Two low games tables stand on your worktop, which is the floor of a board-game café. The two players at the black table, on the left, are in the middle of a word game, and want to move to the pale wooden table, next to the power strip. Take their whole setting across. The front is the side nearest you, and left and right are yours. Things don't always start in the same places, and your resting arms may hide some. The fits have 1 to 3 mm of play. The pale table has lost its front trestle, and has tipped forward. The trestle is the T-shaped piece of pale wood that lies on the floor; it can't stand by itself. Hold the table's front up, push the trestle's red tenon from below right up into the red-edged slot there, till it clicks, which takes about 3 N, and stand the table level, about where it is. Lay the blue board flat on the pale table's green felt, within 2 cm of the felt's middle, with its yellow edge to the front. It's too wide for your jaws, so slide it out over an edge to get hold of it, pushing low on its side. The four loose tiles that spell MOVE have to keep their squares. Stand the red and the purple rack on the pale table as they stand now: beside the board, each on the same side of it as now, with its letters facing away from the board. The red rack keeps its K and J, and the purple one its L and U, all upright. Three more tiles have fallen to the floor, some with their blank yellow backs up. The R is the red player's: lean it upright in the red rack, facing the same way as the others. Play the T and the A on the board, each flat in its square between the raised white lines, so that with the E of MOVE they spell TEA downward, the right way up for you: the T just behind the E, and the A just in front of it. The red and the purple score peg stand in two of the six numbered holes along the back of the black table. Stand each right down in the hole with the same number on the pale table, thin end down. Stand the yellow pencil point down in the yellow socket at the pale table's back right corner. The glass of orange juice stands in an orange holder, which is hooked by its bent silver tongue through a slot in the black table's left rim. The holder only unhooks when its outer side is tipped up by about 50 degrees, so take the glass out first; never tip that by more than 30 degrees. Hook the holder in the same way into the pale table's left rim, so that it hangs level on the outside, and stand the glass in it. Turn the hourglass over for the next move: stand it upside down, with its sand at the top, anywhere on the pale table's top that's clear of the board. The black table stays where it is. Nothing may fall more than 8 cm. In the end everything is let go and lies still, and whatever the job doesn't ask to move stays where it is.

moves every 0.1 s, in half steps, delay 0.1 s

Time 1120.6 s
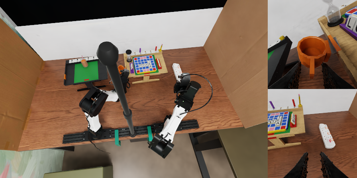C562 R575691370502541591600500498019 L473714405485519597587550503020

L502500500500502498491
L504494500502502496495
L502494500502500496495
L502496500502500496495
L515498493500502498495
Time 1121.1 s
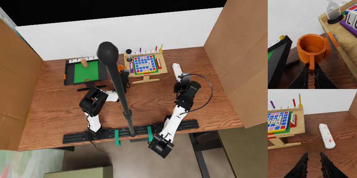C562 R575691370502541591600500498019 L473714405485520597586551503006

L525500488498502500495
L523498490498500502495
L523496490496498502495
L519498490496498502495
L519496490496498502495
L519496490
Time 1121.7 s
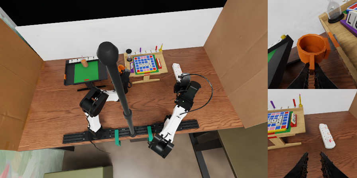C562 R575691370502541591600500498019 L473714404481521596584553505006

L521496490496500502495
L521496490496500502495
L521496492496500502495
L523496492496502502495
L523494492496502502495
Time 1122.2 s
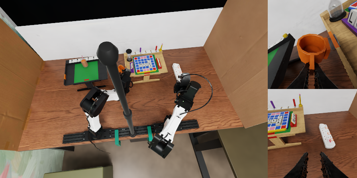C562 R575691370502541591600500498019 L474714404477522595583555507005

L523510490493502505495
L521524490491502507495
L519522492491500507495
L517522492491500507495
L517520492489500509495
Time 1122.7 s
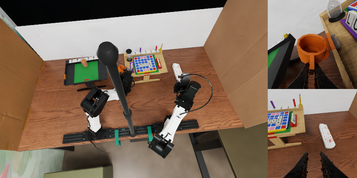C562 R575691370502541591600500498019 L475713404474523594582557509006

L517520492489500509495
L517520492491500507495
L517522490491500507495
L515520489491500507495
L515520489491500507495
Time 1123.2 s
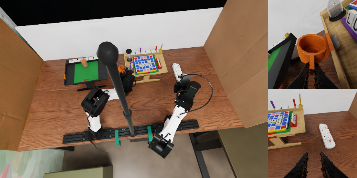C562 R575691370502541591600500498019 L476713404470525592580559510006

L517520490491500507495
L517520490491500509495
L515520489491500507495
L515518489491500507495
L507504495496500504495
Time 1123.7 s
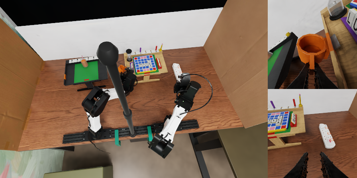C562 R575691370502541591600500498019 L476712403467526591578561511006

L498490498500500502495
L500490498
L500492498
L500492498
L500492498
L500492498
L500492498
L500492498
L500492498
L500492498
L500492498
L500492498
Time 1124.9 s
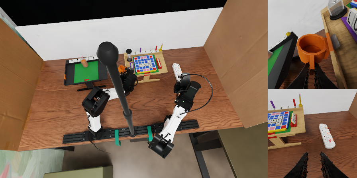C562 R575691370502541591600500498019 L476712403466526590578561511006

L500492498
L500494500
L500494500
L502494500
L502494500
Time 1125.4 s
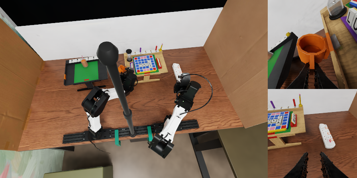C562 R575691370502541591600500498019 L476712403467527591578562510005

L502494500
L500494500
L500496500
L500496500
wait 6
L495514493499500492495
L489532487495500485495
L489534489496500478495
L489536489497500474495
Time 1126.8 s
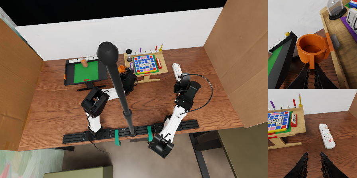C562 R575691370502541591600500498019 L476712403468528591579560510006

L491538491497500472495
L493540491497502470495
L495540489497500470495
L495542489497500470495
L495542489497500468495
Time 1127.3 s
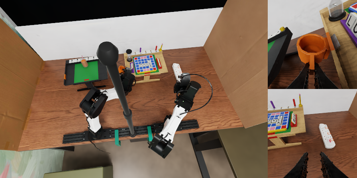C562 R575691370502541591600500498019 L476714403474531591589545510006

L495542489497500468495
L495544489497500468495
L495544489497500468495
L495544489497500468495
L495544489495500467495
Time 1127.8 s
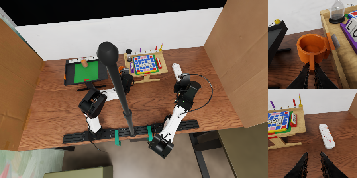C562 R575691370502541591600500498019 L477716403480533592596526511006

L495544489495500467495
L495546489495500467495
L498528496498500476495
L502512504500500482495
L502512504499500486495
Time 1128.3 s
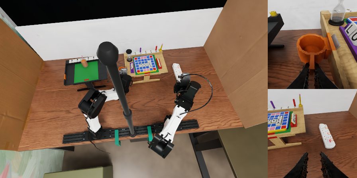C562 R575691370502541591600500498019 L477717403485534593599511512006

L502512502499500486495
L502512502499500486495
L502512502499500486495
L502512502499500486495
L502512502499500486495
L502512502499500488495
L502512502499500490495
L502512500499500492495
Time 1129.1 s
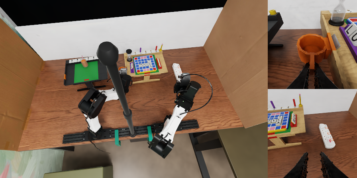C562 R575691370502541591600500498019 L477717403486534593599509512005

L502510500499500494495
L500510500
L500510500
L500510500
L500508500
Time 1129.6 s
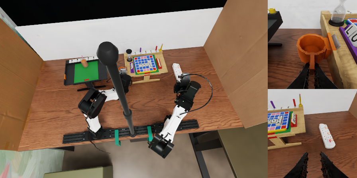C562 R575691370502541591600500498019 L477717403487534593599506512005

L500508500
L500508500
L500508500
L500508500
L500508500
L500508500
L500506500
L500506500
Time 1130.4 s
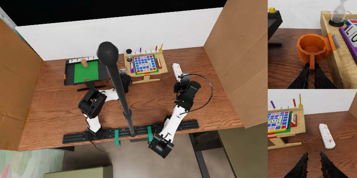C562 R575691370502541591600500498019 L477718403487534593599504512005

L500506500
L500506500
L500506500
L500506500
L500504500
L500504498
L500504498
L500504500
L500504500
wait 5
L500504500500502502525
L500504500500502500525
L500502498500502504516
L496494496501500510500
L494492495501500512500
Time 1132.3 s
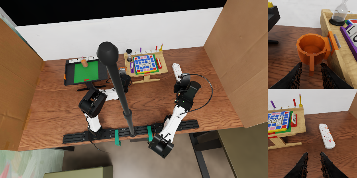C562 R575691370502541591600500498019 L477719404489535593599499512029

L494492495501500512500
L494492495501500510500
L496494496501498508500
L496494496
L498494496
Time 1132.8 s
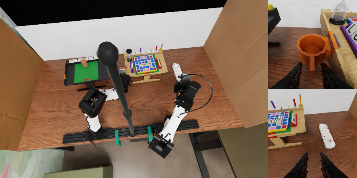C562 R575691370502541591600500498019 L477719404488535593599503511029

L498494496
L498494496
L498496498
L498496498
L500496498
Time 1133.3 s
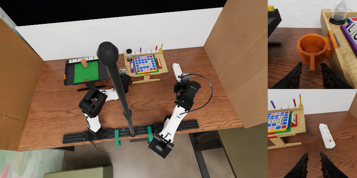C562 R575691370502541591600500498019 L477719403487535593599505512029

L498496498
L498496500
L498496500
L498496502
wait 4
L509492475498502500500
L519488448498504500500
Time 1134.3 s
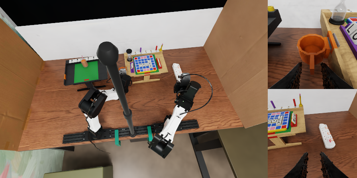C562 R575691370502541591600500498019 L477719403487535593599505511029

L486464454498500498534
L444448478498492498534
L402432514498488496516
L378426536497488494500
L367428541496492496500
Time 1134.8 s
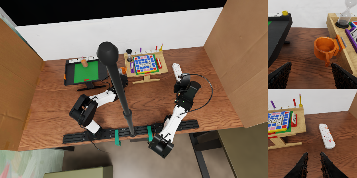C562 R575691370502541591600500498019 L467710397484539591599505515063

L373418542498498496500
L378418550502502496500
L377426560502502496500
L376460572500504498500
L375488582498506498500
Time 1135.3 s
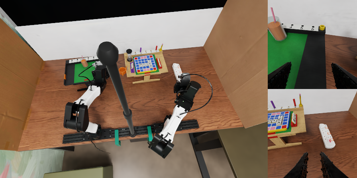C562 R575691370502541591600500498019 L434698404475542587596502527063

L376510576496508500500
L379512566496508500500
L400498550500510502500
L421486542504510502500
L458472536510512505500
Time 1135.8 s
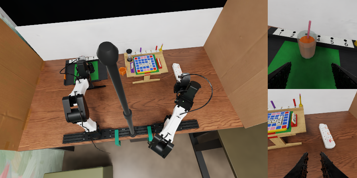C562 R575691370502541591600500498019 L406699413471545584595500532063

L482456534514510505500
L497462530512508505500
L495474526508506505500
L494484521504504504500
L494486520504504504500
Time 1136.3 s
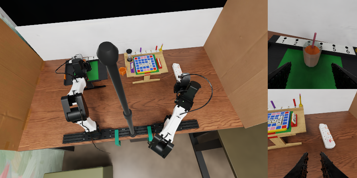C562 R575691370502541591600500498019 L403696415474542587596499529063

L492486519504504504500
L494490520
L492494515
L495502510
L497502506
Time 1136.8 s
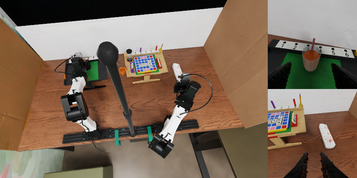C562 R575691370502541591600500498019 L403694417475540588596500528063

L498498504
L498498502
hold
hold
hold
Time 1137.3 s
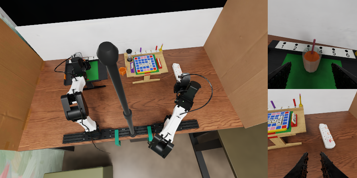C562 R575691370502541591600500498019 L403694418475540588596500527063

hold
L497512514
L493522527
L491530533
L491532529
L491522525
L494514521
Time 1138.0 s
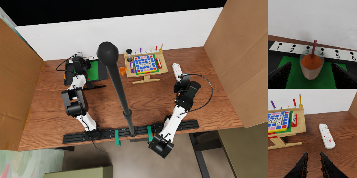C562 R575691370502541591600500498019 L401699423475540588596500527063

L494514521
L494516521
L497512514
L498508504
hold
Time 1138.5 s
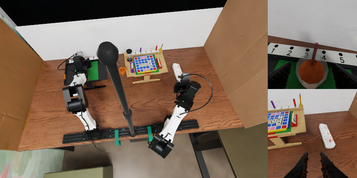C562 R575691370502541591600500498019 L400702427475540588596500528063

hold
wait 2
L502498500500500500466
L500498500500500500466
L500498500500500500484
L500498500500498500487
